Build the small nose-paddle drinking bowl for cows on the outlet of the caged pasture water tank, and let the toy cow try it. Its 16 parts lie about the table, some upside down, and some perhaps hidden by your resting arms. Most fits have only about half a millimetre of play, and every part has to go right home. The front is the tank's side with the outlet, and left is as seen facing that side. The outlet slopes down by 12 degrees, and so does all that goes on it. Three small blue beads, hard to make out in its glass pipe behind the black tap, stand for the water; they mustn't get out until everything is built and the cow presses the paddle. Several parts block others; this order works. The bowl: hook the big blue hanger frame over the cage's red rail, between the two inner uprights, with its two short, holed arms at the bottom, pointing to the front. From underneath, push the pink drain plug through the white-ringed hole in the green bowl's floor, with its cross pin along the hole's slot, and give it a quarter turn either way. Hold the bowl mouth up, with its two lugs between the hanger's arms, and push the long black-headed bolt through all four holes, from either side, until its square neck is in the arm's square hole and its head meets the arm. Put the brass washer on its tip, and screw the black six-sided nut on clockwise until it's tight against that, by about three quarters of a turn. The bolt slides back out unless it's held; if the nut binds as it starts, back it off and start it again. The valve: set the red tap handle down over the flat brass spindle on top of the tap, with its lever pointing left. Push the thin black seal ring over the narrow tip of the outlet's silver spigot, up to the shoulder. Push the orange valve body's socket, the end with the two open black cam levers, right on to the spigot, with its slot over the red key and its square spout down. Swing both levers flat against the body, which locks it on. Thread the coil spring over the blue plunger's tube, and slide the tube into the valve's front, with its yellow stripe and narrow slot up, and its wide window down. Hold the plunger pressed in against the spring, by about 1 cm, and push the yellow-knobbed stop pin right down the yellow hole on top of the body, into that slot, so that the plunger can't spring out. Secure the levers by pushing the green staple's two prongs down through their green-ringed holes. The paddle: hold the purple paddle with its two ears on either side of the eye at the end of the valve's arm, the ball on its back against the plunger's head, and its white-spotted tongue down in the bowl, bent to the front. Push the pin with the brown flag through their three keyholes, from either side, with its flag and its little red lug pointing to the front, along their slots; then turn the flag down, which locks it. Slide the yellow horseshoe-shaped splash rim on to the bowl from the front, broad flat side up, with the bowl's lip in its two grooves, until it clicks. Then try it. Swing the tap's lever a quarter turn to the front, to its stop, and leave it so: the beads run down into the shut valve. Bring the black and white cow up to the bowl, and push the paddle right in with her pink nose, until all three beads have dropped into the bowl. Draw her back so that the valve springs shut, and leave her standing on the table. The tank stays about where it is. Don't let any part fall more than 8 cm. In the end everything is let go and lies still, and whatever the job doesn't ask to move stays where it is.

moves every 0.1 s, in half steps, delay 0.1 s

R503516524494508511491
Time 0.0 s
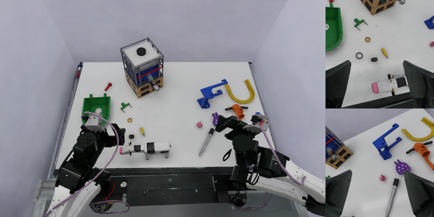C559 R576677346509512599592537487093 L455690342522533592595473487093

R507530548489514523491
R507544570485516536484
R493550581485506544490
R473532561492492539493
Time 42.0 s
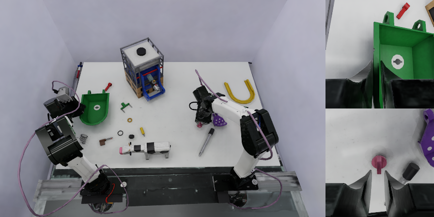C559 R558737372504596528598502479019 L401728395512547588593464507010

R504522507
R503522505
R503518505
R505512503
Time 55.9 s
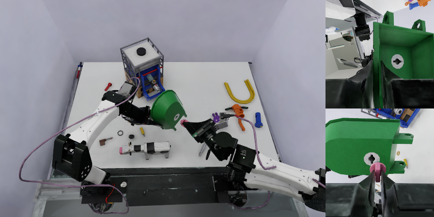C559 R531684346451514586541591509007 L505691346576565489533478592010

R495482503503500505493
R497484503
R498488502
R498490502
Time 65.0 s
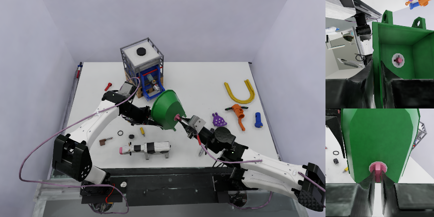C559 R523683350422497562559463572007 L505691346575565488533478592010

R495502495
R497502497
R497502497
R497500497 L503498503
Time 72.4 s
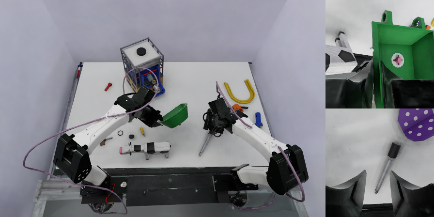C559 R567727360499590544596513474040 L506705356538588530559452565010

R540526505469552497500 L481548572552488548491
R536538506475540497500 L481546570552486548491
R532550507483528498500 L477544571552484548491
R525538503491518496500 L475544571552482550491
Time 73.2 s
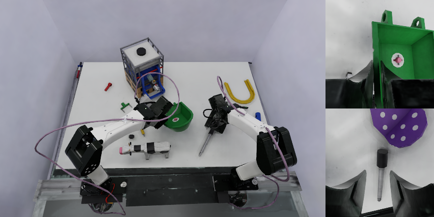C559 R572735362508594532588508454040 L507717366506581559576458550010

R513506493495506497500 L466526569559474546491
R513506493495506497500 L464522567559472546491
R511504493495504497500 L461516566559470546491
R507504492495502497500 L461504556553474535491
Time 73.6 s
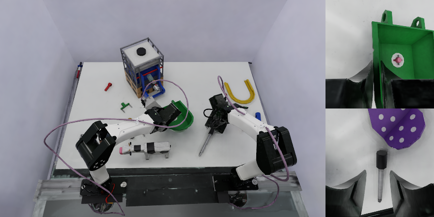C559 R573735362509594531587508451040 L507724372490569571581464546010

R504504491 L458498550543476525491
R503502493 L457492544536480516491
L459490544532482513491
L459500538528484514491
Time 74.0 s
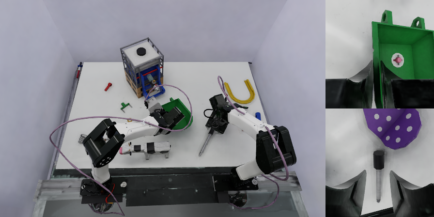C559 R574736361510595530587506451040 L507725375485562577582464545010

L457504536524482515491
L453504537522482516491
L453504537521482514491
L454500533521482514491
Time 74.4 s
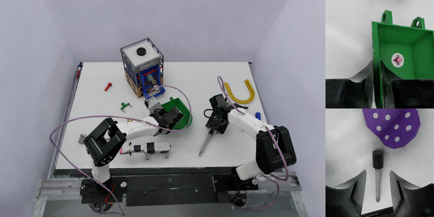C559 R574736361510595529587506451040 L506727377485561578583465544010

L457498528521482514491
L460496523521482514491
L460496521521482514491
L460494521521482514491
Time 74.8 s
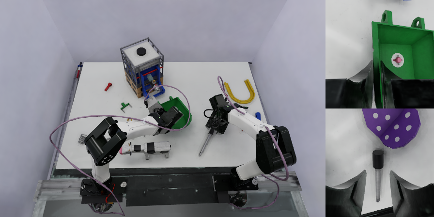C559 R574736361510595529587506451040 L506728378485561578582464544010

L459494519520482514491
L461492519520484514491
L467488518517484511491
L471482517516486509491
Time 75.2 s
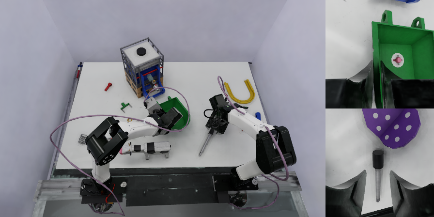C559 R574736361510595529587506451040 L503729379481558579582465545010

L479482515514488507491
L484484512511492506491
L489490507507494503491
L495494503
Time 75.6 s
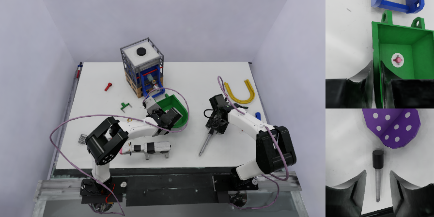C559 R574736361510595529587506451040 L501727381476553582582465546010

L496498499
hold
hold
R494486501497500497500
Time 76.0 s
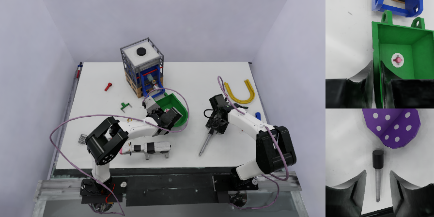C559 R574736361510595529587506451040 L501727381475552582581465547010

R491472498494500491500
R492480500496500491500
R496492501497502495500
R503510495
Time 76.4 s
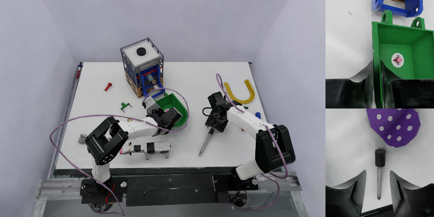C559 R573733362513595529587503452040 L501727381475552582581464547010

R505518497
R503516497
R503512497
R502510498
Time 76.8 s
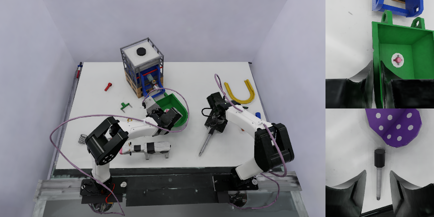C559 R573735362513595527587502452040 L501727381475552582581465547010

R502508498
R503508497
R503508497
R503508497
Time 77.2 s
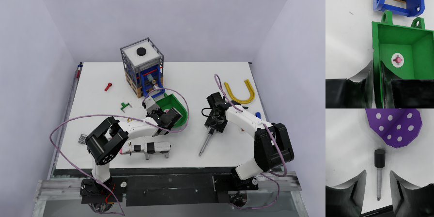C559 R573735361513595527587501451040 L500727381475552582581465547010

R502504500
hold
hold
hold
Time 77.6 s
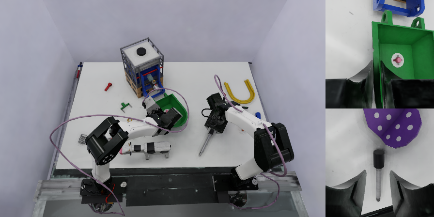C559 R573736361514595527587501451040 L500727381475552582581465547010

hold
R503516503
R505528505
R505534505
R504530507
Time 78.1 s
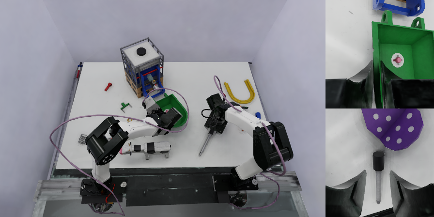C559 R574739361514596525586500450040 L501727381475553581581465547010

R501522512502498500500
R501518514
R502512510
R504512507
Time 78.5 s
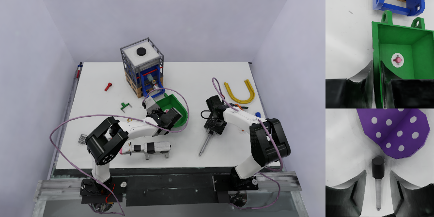C559 R574743362515596526586500449040 L501727381475553581581465547010

R504512507
R504516507
R503514505
R503508503
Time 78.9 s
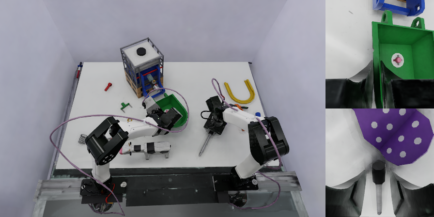C559 R574745363515596526586501449040 L501727381475553581581465547010

R503504503
R503504503
R503504503
R503504503
R503504503
R503504503
R503504503
R503504503
R503504503
R503504503
R503504503
R503504503
R503504503500498500460
R503504503500498500460
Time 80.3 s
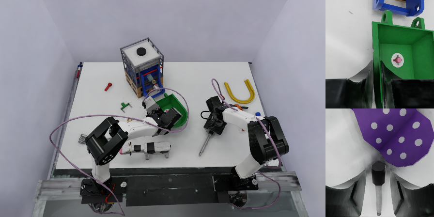C559 R574745363515595526586501449025 L501727381476553581581465547010

R502504502500498500474
R500504500500498500479
R502504500500498500479
R502504500500498500478
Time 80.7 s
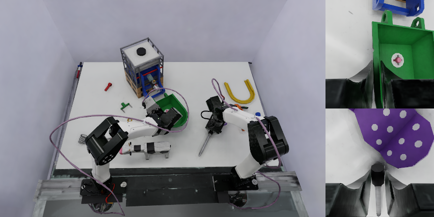C559 R574745364515595526586501449022 L501727381476553581581465547010

R502492500
R502482500
R502458500
R502436500
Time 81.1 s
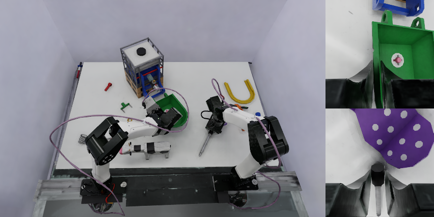C559 R574745363514595526587501450022 L501727381476553581581465547010

R500436500
R495440505
R495454503
R496462499
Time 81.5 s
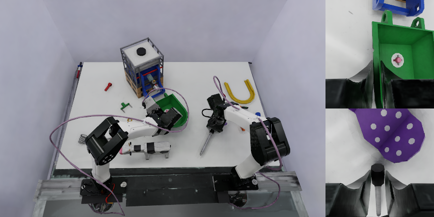C559 R575741363515596525586499450022 L501727381476553581581465547010

R495464503
R495468505
R495478505
R496492501
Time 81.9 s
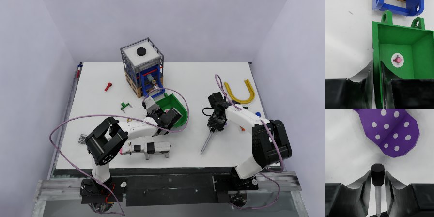C559 R575737364514595527586501450022 L501727381476553581581465547010

hold
hold
hold
hold
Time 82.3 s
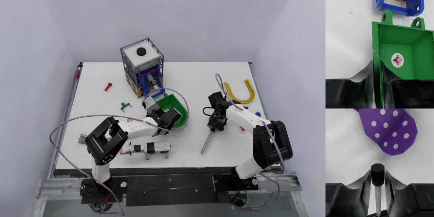C559 R575737363515595526586501450022 L501727381476553581581465547010

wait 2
R473506518500486502490
R450510534502474502490
R450510532502472502490
R448514532503470503490
R455514528503472505490
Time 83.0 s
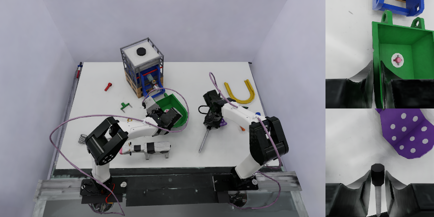C559 R569737367512595528591500459022 L501727381476553581581465547010

R452512533504472507490
R457512528502476508490
R464518520502482508490
R472524514501486506490
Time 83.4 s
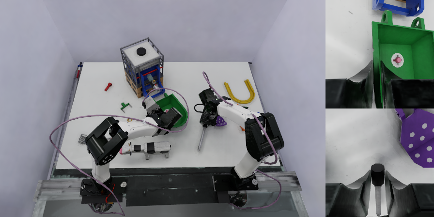C559 R565738371509595531595502468022 L501727381476553581581465547010

R477528509499490506490
R479528507499490506490
R482524504499492506490
R484524502499492506490
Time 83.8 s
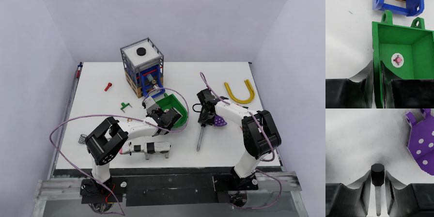C559 R563740373507595532596502471022 L501727381476553581581465547010

R487528497499494504490
R489532494497494505490
R490532490495494503490
R493528487495496503490
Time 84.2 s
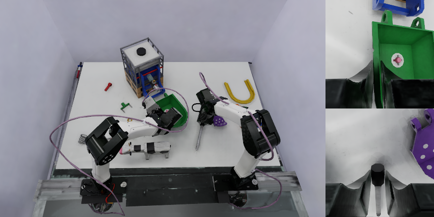C559 R562741375506594534596504472022 L501727381476553581581465547010

R494526483495496503490
R495522485495496503490
R494522483495496503490
R494522483495496503490
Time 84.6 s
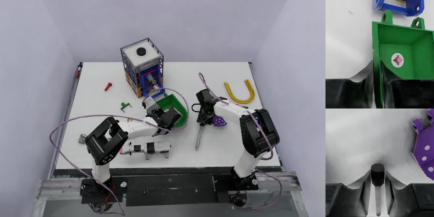C559 R562742374506594534596504472022 L501727381476553581581465547010

R495520485495496503490
R496514491
R498506498
hold
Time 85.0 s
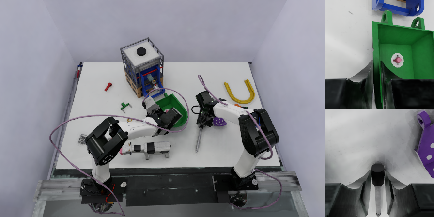C559 R561744372504595531596504473022 L501727381476553581581465547010

hold
hold
R502500500500502498520
R502500500500502498520
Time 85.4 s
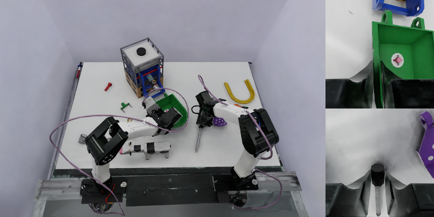C559 R561744373504595531596505474022 L501727381476553581581465547010

R502500500500502498519
hold
hold
hold
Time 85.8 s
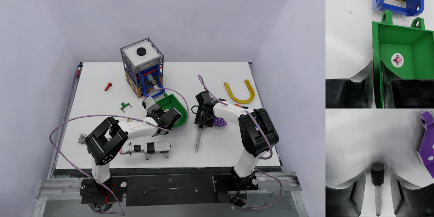C559 R561745372504595531596504474041 L501727381476553581581465547010

hold
R501482496
R500464492
R503460493487500505500
R504456501474500510500
R501456512465498516500
R504474509453496519500
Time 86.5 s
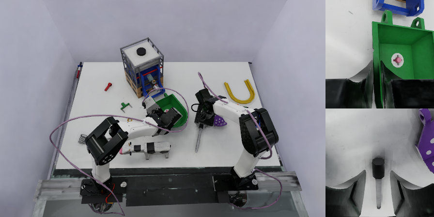C559 R560739374502597525596505473041 L501727381476553581581465547010

R508488492443494519500
R506490482439492520500
R503484479454492516500
R503478477455492518500
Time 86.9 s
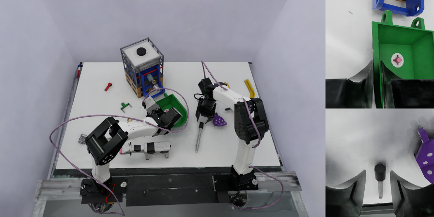C559 R562740378496600503596504472041 L501727381476553581581465547010

R505474476451492519500
R505472487448494522500
R508476488446496522500
R507474474453496519500
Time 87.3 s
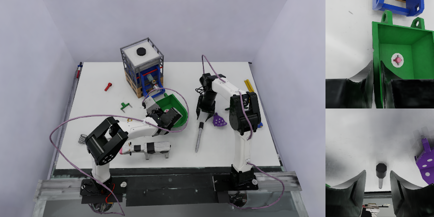C559 R562740380490598484596505473041 L501727381476553581581465547010

R501470469466496514500
R499468467478498511500
R498470474486498509500
R498474484490500508500
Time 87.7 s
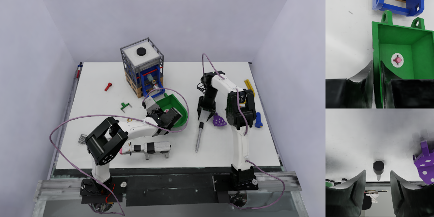C559 R563739378488595472597504474041 L501727381476553581581465547010

R497476488492500510500
R498480492493500508500
R501488494495502505500
R503494495
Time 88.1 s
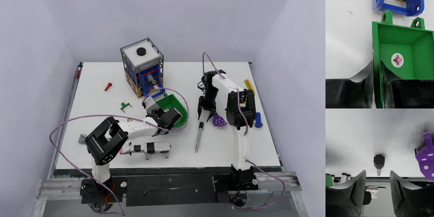C559 R562737377485594469596507474041 L501727381476553581581465547010

hold
hold
hold
hold
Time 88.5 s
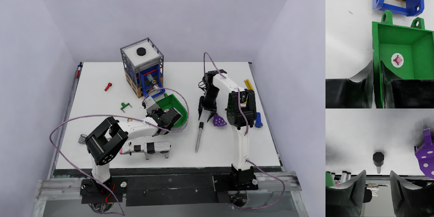C559 R563736376484594468596507474041 L501727381476553581581465547010

R497516495499500496500
R493526489498500492500
R491534488496500491500
R493540485498500490500
R493540489498500490500
R493542489498500490500
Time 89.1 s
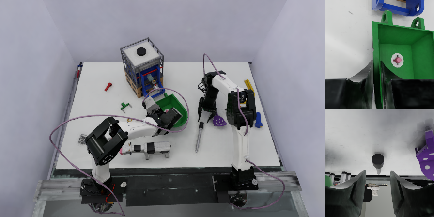C559 R562739375485593467596506473041 L501727381476553581581465547010

R495536495500500492500
R496536493500500492500
R496538491501500494500
R496538491501500494500
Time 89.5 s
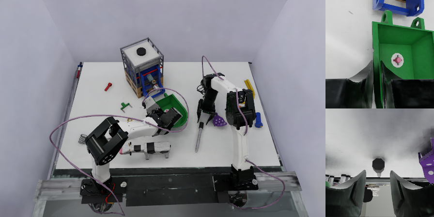C559 R562741374485593466596506473041 L501727381476553581581465547010

R496534493501498494500
R497526497503498493500
R497522497501498494500
R497520497500498492500
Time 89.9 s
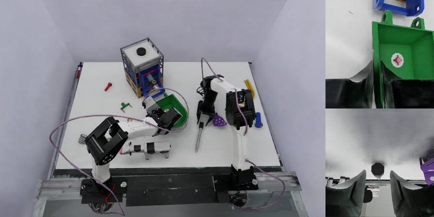C559 R562743374485593467596506473041 L501727381476553581581465547010

R497518497500500492500
R497518495500500492500
R499518494
R501514496
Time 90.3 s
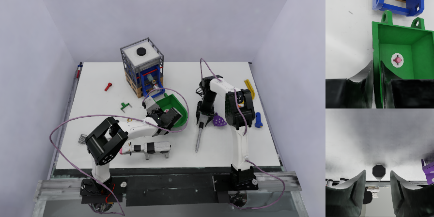C559 R561745373487593467596504474041 L501727381476553581581465547010

R502508502
R502502502
hold
hold
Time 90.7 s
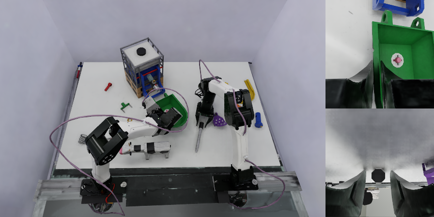C559 R561746373489594467596502473041 L501727381476553581581465547010

hold
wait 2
R500498500500500502460
R500496500500500502460
R498498500500498502473
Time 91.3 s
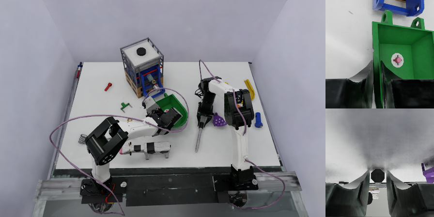C559 R561746373489594467596502473022 L501727381476553581581465547010

R498498500500498502479
R498498500500498502479
R500498502500500502479
R498486500
R498476500
R498452500
R498428500
R498430500
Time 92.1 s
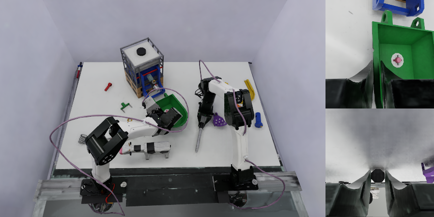C559 R561745373489593466596501473022 L501727381476553581581465547010

R498440500
R498452498
R498462498
R498464500
